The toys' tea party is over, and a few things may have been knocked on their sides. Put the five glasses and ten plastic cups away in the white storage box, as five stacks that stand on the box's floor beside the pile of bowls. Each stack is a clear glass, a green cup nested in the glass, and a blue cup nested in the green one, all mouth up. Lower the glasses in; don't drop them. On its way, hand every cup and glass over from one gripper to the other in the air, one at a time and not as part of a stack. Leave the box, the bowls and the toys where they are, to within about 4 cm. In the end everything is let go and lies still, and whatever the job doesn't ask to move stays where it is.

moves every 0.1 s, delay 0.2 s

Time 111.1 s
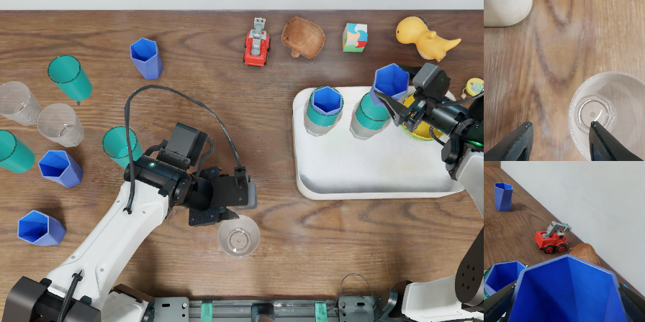C571 R573671348428518568563474573060 L502696290560580495500494400038

R502506494 L501506494496500499500
R500503496 L500504496
R500501498 L501502498
hold
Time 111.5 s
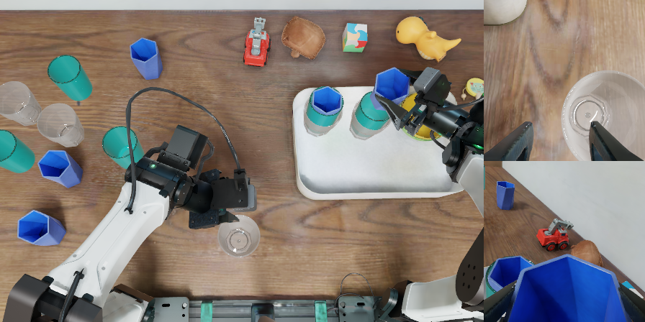C571 R573672346428518567562474574060 L502698289561579493500491400038

hold
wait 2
R498505501500500499490 L502510498
R496510501501499498490 L505520497
R496514501 L507523495
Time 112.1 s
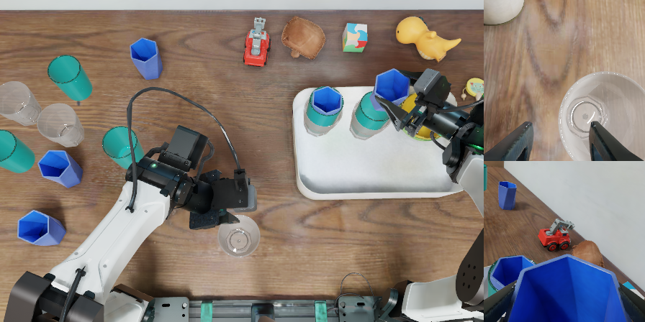C571 R573672346428518567562474574060 L502698288561579493500491400038

R496514501 L508522495
R496511500 L509518497
R495507499 L508516497
R494504497 L504510499499498502500
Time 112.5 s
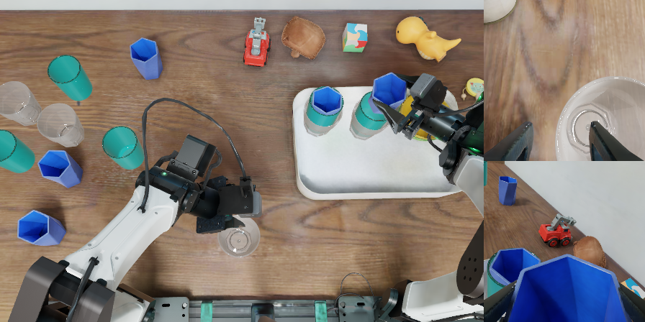C571 R573676346427518566561473574060 L506705287562578492499491400038

R492503495 L500506500499498503500
R492502495499501501490 L498503502501498503500
R492501495496501502490 L498502503
R496500499493501505490 L498501503
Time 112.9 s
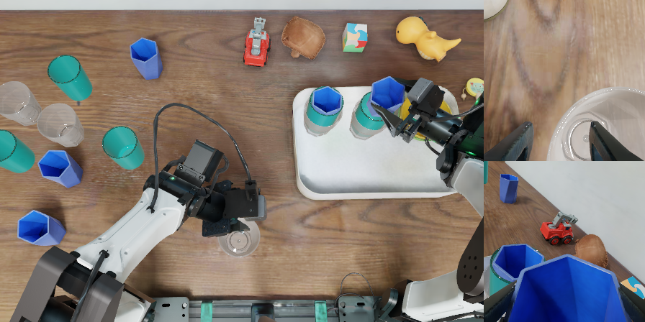C571 R573678344427518566561473574060 L507708286562578491499489401038

R500497504492501506490 L498501503
R503497508490501508490 L499500502501500501462
R505497513489501510490 L499499502501500500462
R506498515489500511490 L500499502501500500485
